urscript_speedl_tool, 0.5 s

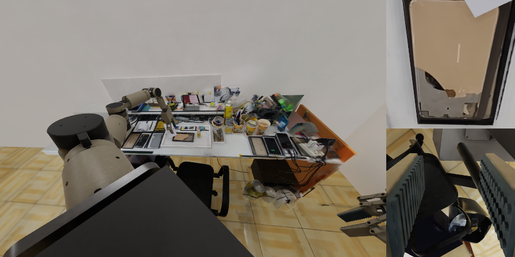R 350 392 71, -34 94 1, -60 -21 -77, 29. L -191 625 708, 17 99 -3, 10 1 99, 74. Base. Head 46 43. Camera 712, -4 66 75, 100 7 0

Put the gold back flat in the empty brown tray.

speedl(in_tool([0.000, 0.000, 0.000, 0.00, 0.00, 0.00]), a=5) # right
rq_move(155) # right
speedl(in_tool([-0.032, 0.004, 0.096, 0.12, 0.07, 0.09]), a=5) # left
rq_move(1) # left
set_base([0.000, 0.000, 0.000])
set_head([0.00, 0.00])
